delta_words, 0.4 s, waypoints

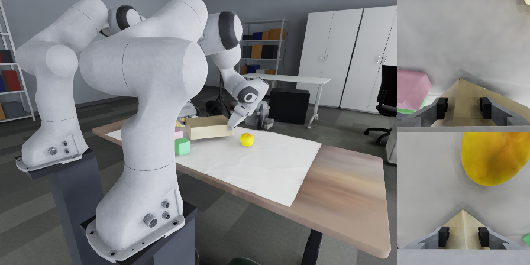R 182 388 1074, -43 88 18, -48 -6 -87, 43. L -67 391 1158, 45 75 -49, 67 7 74, 46. Camera 455, 0 36 93, 100 0 0

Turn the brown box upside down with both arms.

R left 8 down 15 away 4 tipnear 1 ccw 1 close 1 L right 8 down 16 near 1 tipnear 1 tipright 1 close 1
